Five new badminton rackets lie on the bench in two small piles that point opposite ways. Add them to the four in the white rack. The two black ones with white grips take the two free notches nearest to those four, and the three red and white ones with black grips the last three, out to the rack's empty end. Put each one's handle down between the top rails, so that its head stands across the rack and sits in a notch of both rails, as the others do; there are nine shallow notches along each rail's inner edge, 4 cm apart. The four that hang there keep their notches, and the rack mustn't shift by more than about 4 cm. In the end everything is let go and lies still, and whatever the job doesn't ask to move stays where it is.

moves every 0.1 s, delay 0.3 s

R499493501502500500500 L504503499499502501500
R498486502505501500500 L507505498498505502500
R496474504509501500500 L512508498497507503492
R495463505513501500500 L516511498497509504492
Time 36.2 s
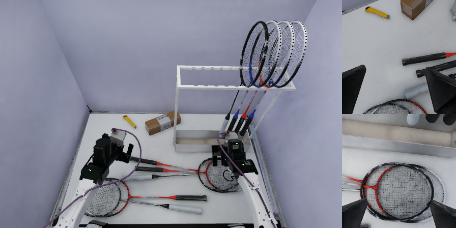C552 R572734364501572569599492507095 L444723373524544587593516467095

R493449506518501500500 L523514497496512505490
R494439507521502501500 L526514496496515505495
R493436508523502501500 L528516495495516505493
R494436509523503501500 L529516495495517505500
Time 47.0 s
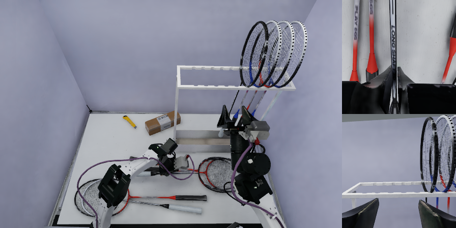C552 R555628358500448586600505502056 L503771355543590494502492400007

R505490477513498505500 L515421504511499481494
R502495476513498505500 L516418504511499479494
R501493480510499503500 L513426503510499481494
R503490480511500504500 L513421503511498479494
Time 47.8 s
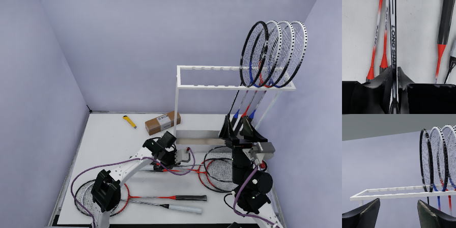C552 R555630347499435576599510509056 L508749356558581501501501400007

R503494484507502504500 L513422507513498477494
R504495489505502503500 L510429506512498480494
R502496486506502503500 L512419506514498477494
R505495490505503503500 L510425506513499479494
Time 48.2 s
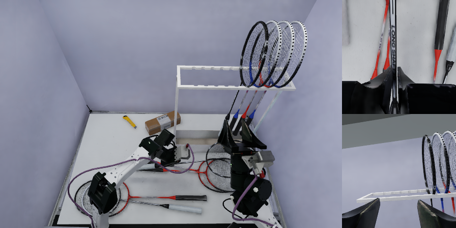C552 R554629344500432573599511511056 L510743357564577504502503400007

R502495486506502503500 L511417506514499476494
R504497490504502502500 L509424505513499478494
R501497487505501502500 L510416505514499476494
R504497490504502502500 L508423504513499479494
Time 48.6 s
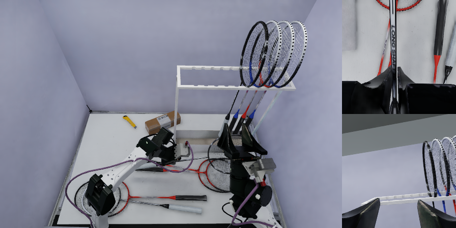C552 R553628340500428569598512512056 L512737358570571506503506400007

R501496487505501503500 L510414504515499476494
R503497491503502502500 L507421503514499479494
R503498494502502502500 L505428501513499481494
R503498492503502502500 L505419501514500479494
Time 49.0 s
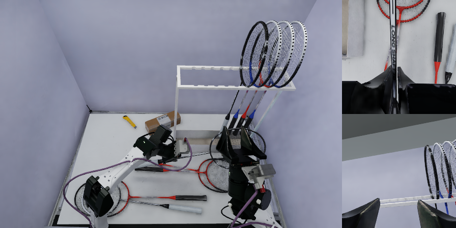C552 R552628337500425566598513514056 L514730359575565509504509400007

R502499494502502502500 L504425501513500480494
R501500496 L503428501513500481494
R501498493503502501500 L503419500515500478494
R501499495 L502423499514500480494
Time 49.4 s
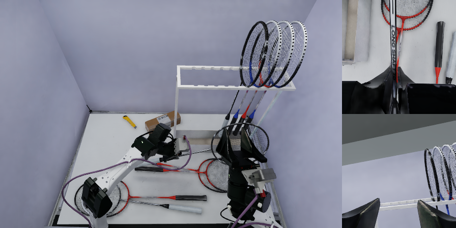C552 R550627334500423564598514516056 L516725360579560510505511401007

R500500496 L502427498513500482494
R498500494502501500500 L502419498514500479494
R498500495 L501424498514500481494
R498501497 L500427498513500482494
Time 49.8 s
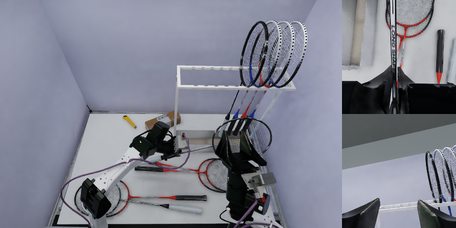C552 R550626332501421562598514517056 L517720361583555512505513401007

R498500495502502501500 L501417497515500479494
R498501496 L500420497514500480494
R497501498 L499424496514500481494
R495501496501502500500 L499414496516500479494
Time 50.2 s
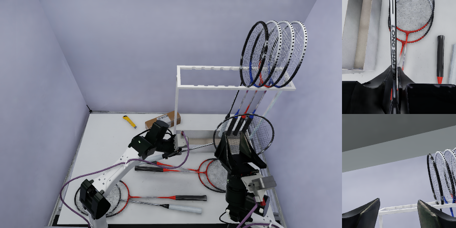C552 R550626330501420560597515518056 L519717361585551513506515401007

R496502498 L498419495515500480494
R495502499 L497423495514500481494
R498503503499502498500 L495429494513500483494
R495502498500501499500 L496419494515500480494
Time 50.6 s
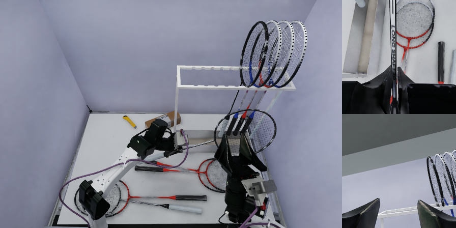C552 R549625327502418557597516520056 L520712362588545514507517402007

R494503498 L496422494514500481494
R494503499 L496424493514500482494
R496503503499502498500 L494428492513500484494
R493502499501502498500 L495417492515501481494
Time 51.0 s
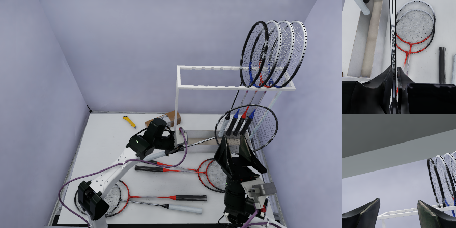C552 R548625326502417556596517521056 L521708363590540515508518402007

R493502499 L494419492515501481494
R492503499 L494422492515501482494
R491502496501501498500 L494415491516501479494
R492501497 L493420490515500481494
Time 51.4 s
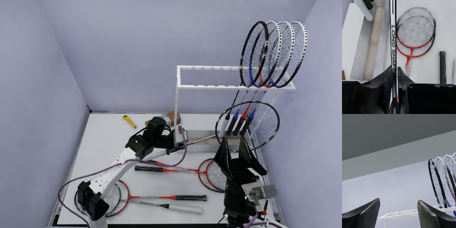C552 R548625325503416555596517522056 L522704363592536515508520402007

R493502498 L493422490515500482494
R495502502500502498500 L491427489514500484494
R492501497501501498500 L492416489516501481494
R491501497 L491418488515501481494
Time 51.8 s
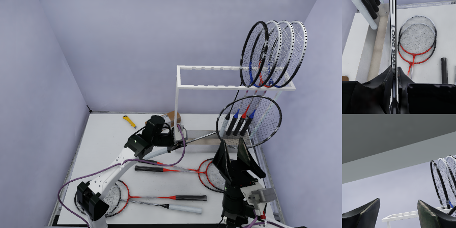C552 R547625323503416554596518523056 L523701364594531516509521403007

R490502498 L491420488515501482494
R493502501500502497500 L489428488514500484494
R491500497502501498500 L490418487515500481494
R491501497 L490420487515500482494
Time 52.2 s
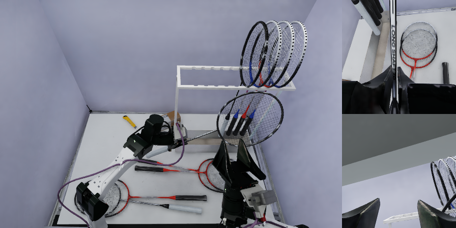C552 R546624322503415553595518524056 L524696364595526516510523403007

R490501498501501497500 L489422487515500482494
R492501500500502496500 L488427486514500484494
R490499495502501497500 L488417485516501481494
R491499495502500497500 L487420485516501482494
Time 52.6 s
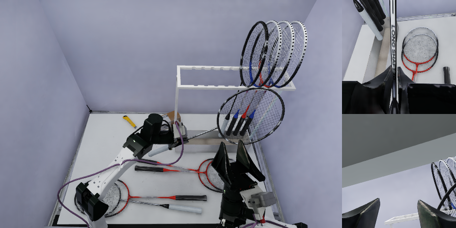C552 R546624321504415552595519524056 L525693364596522516511525404007

R491499497502500497500 L487421485515501483494
R493499499501501497500 L486427485514500484494
R494499500501502497500 L485431484513500486494
R490498494503501497500 L486420484516501482494
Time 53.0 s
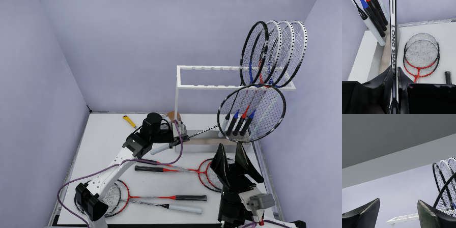C552 R545624320504414551595519525056 L526689365597517516511526404007

R490498495502500497500 L486422483515501483494
R491498495502500497500 L486425484515500484494
R493495493503500498500 L488423482516501482494
R493493490504500500500 L489421482517502480494
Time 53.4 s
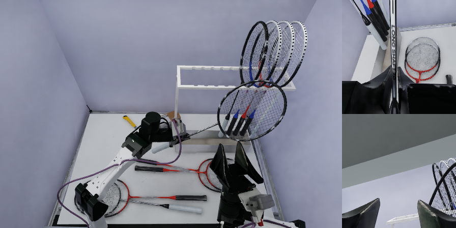C552 R543624319503414551595518526056 L526683364598511516512529405007

R493493491504499500500 L490428483515502482494
R495493493503500500500 L489435483514502485494
R499491494503501500500 L488434481515502485494
R502489491504500501500 L487432480516502484494
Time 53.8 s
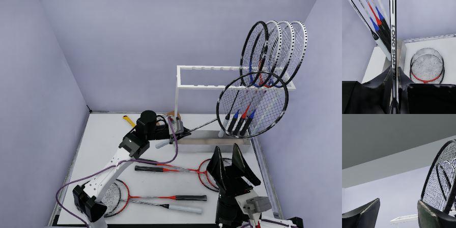C552 R540625317501413550595517527056 L526674364599501514513534407007

R503487491504500502500 L487432480516502483494
R501489492504500501500 L487436480515502484494
R500490493503500501500 L486438479514502485494
R499491494 L486442479514502486494
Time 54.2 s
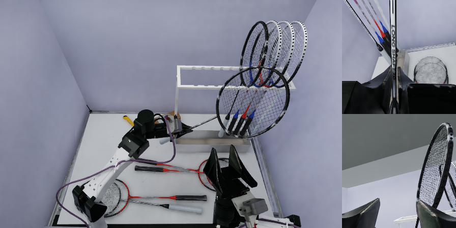C552 R539624316501413549595517528056 L527668363599495512513538408007

R500490494 L485444479513501487494
R501490495 L485446479513501488494
R501491495503500501500 L485448479513501488494
R502492496 L485450480512500489494
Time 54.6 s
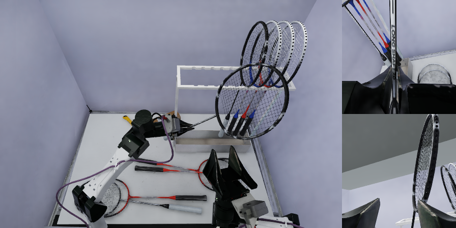C552 R538623315501412548594517529056 L527663361599488508513542410007

R501491495 L485452479511500489494
R499491494 L485453479511500490494
R499491494 L485455479510500490494
R499492496 L485457480509500491494
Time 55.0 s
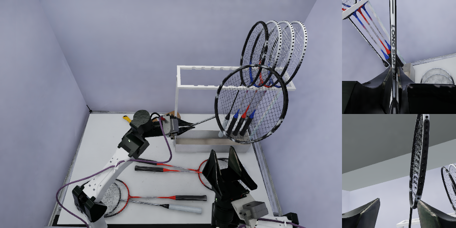C552 R538623314501412547594517529056 L527660360599484505512545412007

R501493497 L485458480508499491494
R503492498 L485460481508499491494
R504492498 L485460482507499492494
R503492498 L485461482507499492494
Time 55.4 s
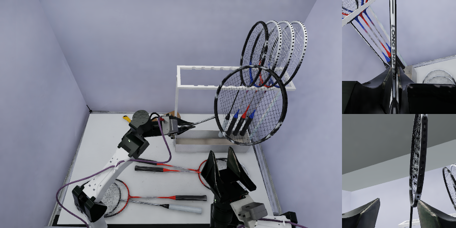C552 R537622313501412547594517530056 L527659360598483504512547413007

R502494498 L486464483507499493494
R499497499 L489471486506499494494
R497500500 L494483494503499496494
R497500500 L500498502
